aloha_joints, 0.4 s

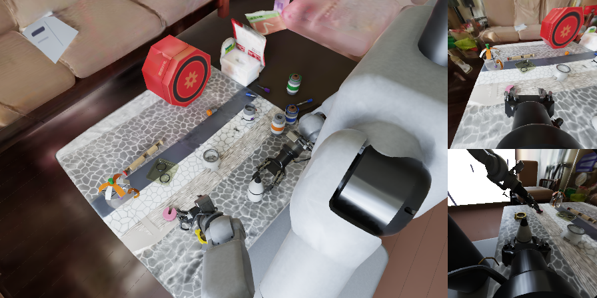R joints -56 42 -36 88 16 12 -19, 236 -11 54, 18 83 -53, 98 -21 0, 56. L joints 62 -41 27 -98 -50 1 -28, 392 185 58, 73 -21 -65, -27 -96 0, 75. Camera 28 449 992, 36 -46 -82, -79 -62 0
[1.091, -0.710, 0.466, -1.715, -0.877, 0.018, -0.494, 0.86, -0.977, 0.728, -0.632, 1.543, 0.274, 0.209, -0.326, 0.64]

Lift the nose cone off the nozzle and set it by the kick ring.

[1.194, -0.632, 0.383, -1.682, -0.911, -0.108, -0.440, 0.84, -0.975, 0.731, -0.633, 1.542, 0.274, 0.208, -0.326, 0.17]
